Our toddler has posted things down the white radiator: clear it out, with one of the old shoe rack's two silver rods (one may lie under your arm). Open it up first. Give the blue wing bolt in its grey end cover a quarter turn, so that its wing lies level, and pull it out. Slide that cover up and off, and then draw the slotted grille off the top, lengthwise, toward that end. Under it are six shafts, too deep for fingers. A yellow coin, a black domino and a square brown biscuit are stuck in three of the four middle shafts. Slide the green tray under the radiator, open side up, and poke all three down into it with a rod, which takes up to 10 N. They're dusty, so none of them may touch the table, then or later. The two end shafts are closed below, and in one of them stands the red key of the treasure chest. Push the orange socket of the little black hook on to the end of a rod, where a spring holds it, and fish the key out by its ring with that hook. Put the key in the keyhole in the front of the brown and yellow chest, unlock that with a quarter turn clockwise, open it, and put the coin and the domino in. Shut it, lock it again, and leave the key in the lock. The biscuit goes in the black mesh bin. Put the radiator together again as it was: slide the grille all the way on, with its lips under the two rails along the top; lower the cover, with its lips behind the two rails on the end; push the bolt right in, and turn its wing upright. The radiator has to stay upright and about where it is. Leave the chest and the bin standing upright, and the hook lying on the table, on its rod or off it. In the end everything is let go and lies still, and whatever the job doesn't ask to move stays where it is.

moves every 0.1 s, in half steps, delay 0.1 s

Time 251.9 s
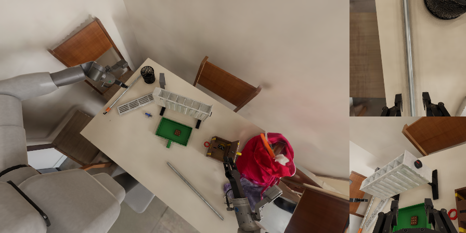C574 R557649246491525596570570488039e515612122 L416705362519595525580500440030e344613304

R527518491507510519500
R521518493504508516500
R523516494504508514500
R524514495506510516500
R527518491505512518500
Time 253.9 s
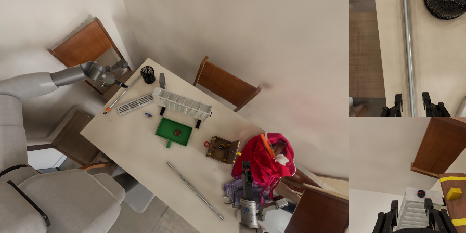C574 R579657242510504599524597494039e522610132 L416705362519595525580500440030e344613304

R510516495502510513500e488536484
R510516493502510513500e481540478
R514516487502512515500e478546475
R518518482502512515500e476546474
R521516479502512515500e476544474
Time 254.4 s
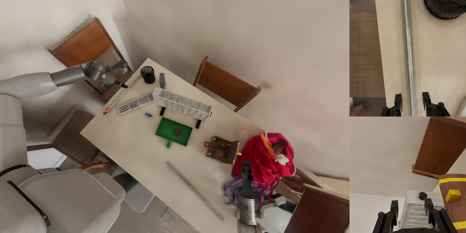C574 R580658243512502599519598495039e521615131 L416705362519595525580500440030e344613304

R521516477501512513500e478540477
R519514478501510511500e482534482
R510512486502506507500
R507508496503502505500
R509504498503502505500
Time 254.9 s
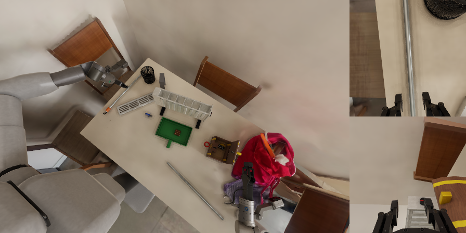C574 R583660241518502598511599496039e518623128 L416705362519595525580500440030e344613304

R511502499503504505500
R509502498502504507500e485536494
R509502496502504507500e481542494
R510502495503504505500
R505502497
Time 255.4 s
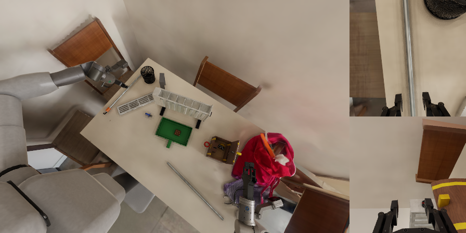C574 R585661240520501598506600498039e515629127 L416705362519595525580500440030e344613304

R502500499
hold
hold
R501510502
R502522507
R499530510
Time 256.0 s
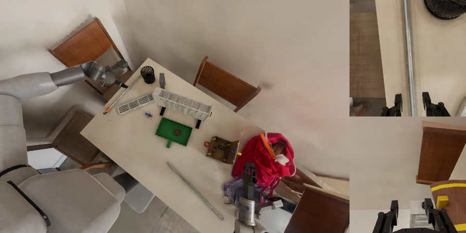C574 R586663240521501598506600498039e515632128 L416705362519595525580500440030e344613304

R501528511e481558515
R501528511e479562517
R504522507
R504516507
R499518510
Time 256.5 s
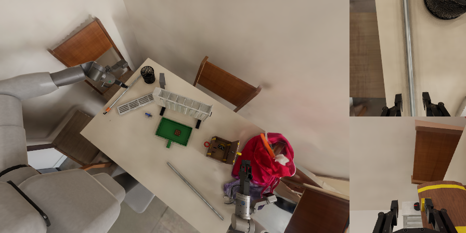C574 R586670243521501598505600498039e512642132 L416705362519595525580500440030e344613304

R499518512e487534517
R499518512e485536516
R501510511
R501508511
R499510510
